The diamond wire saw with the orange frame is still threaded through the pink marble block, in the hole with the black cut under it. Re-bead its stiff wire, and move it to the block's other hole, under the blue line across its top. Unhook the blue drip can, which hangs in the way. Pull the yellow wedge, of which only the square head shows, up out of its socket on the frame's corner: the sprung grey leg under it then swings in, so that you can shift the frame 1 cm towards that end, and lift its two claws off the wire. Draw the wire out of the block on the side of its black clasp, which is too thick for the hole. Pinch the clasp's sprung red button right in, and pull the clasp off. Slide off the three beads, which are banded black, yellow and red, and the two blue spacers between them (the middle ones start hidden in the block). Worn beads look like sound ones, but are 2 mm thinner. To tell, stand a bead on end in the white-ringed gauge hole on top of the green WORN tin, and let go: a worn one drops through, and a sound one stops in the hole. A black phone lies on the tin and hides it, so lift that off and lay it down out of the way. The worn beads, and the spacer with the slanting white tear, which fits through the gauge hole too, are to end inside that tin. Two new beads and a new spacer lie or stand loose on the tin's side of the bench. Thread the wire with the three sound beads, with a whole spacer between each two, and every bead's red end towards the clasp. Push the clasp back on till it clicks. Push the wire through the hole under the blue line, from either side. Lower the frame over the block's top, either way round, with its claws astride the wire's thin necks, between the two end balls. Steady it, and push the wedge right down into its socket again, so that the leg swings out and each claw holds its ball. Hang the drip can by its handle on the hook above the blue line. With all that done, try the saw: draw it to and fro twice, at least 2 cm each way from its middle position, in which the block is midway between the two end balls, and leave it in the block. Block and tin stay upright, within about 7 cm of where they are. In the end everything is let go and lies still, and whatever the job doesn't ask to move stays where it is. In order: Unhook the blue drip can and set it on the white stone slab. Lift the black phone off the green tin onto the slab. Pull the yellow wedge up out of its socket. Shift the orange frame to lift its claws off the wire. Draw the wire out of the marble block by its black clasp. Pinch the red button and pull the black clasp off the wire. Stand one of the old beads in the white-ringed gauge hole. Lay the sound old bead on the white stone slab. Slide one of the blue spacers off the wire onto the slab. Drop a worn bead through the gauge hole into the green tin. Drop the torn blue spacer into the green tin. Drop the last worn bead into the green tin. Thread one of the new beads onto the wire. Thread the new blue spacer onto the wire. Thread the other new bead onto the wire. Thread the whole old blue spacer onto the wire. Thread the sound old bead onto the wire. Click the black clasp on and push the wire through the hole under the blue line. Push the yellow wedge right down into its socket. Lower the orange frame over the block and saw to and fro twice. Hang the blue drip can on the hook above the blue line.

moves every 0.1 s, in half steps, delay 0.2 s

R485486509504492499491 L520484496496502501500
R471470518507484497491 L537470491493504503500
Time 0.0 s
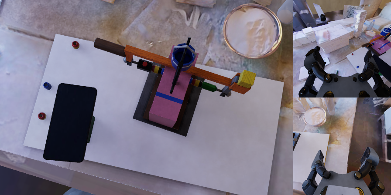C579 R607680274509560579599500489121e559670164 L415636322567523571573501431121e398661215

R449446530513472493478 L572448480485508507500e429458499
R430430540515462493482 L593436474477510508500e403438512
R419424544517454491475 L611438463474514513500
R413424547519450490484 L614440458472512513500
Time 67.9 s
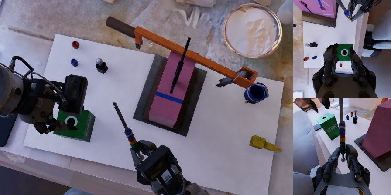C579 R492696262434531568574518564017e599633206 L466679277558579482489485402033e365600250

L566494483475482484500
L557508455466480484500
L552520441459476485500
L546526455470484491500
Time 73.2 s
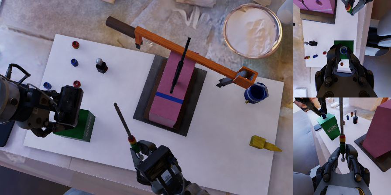C579 R491696262434531568574518564017e599633206 L459683274556582489482499402015e363594247

L500502500500500500519
L500500500500500500519
L502500500500498500515
hold
hold
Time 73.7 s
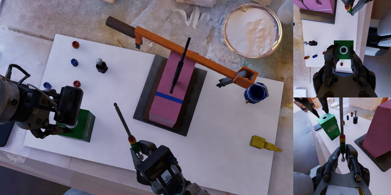C579 R491696262434531568574518564016e599633206 L459683274557582489483499402031e363594247

hold
hold
hold
hold
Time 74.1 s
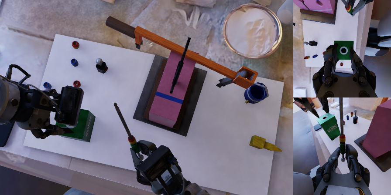C579 R491696262434531568574518564016e599633206 L459683274557582490483499401033e363594247

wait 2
L500484500
L500466502
L525470516492496500500
L547484524480490500500
L580486524468484494500
L597482520464478491500
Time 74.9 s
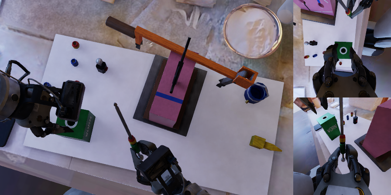C579 R491696262434531568574518564016e599633206 L462679275556582486486492401033e364596248

L594492490461476485500
L578504461460478483500
L558522450465482488500
L547528457470486491500
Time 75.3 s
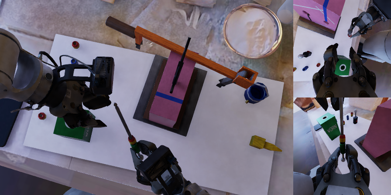C579 R491696262434531568574518564016e599633206 L479677274565572474501465406033e370613256

L547532469483494495500e527560501
L551534480e533566504
L540528484
L520528486
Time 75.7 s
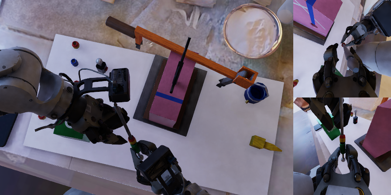C579 R491696262434531568574518564016e599633206 L489683267570564468506450413033e374623257

L507518493500498500467
L504506497500498500467
L504498499500500498481
L502498500500500498487
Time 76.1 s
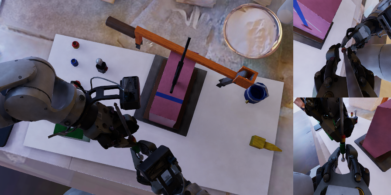C579 R491696262434531568574518564016e599633206 L493688264570564468506450414017e377629257

L502498502500500500487
L502500502500500500487
hold
hold
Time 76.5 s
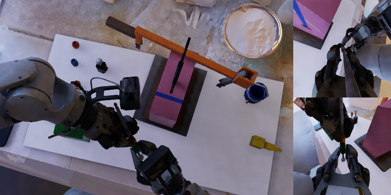C579 R492696262434531568574518564016e599633206 L493688264570564468506450414015e377628257

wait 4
L496480511
L490460522
L485434537
L480420545
L479414551
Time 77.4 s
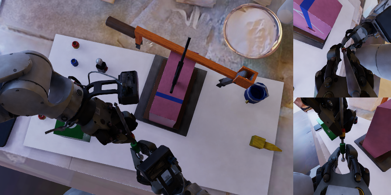C579 R491695262433530568574518564016e599633206 L492682267570563467506449414014e376626258

L479414551
L479414551
L479416551
L482434542e499490504
